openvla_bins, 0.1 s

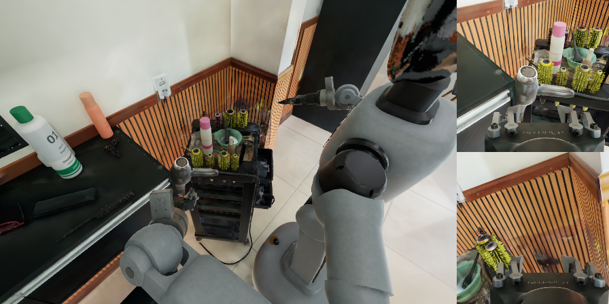R 277 -261 1085, -81 -6 58, 56 -33 76, 57. L -145 118 653, -8 -21 98, 99 -9 6, 57. Camera 785, 1 -68 -74

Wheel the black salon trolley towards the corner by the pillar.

126 131 129 124 129 128 141 135 122 136 128 130 130 140
